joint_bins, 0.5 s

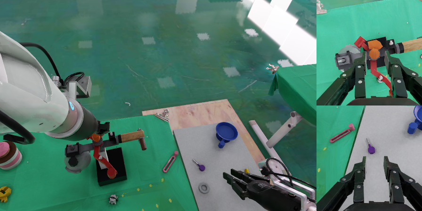R joints 54 -15 -100 78 69 -31 -74, 412 -388 126, 73 25 -63, 20 -97 -14, 31. L joints -117 82 91 -81 114 77 -159, 548 34 286, 45 -7 -89, -12 -99 1, 32. Camera 220 -48 763, 63 -19 -75, -20 -98 7

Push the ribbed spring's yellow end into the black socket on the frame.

97 121 140 131 195 113 72 79 128 128 128 128 128 128 128 86
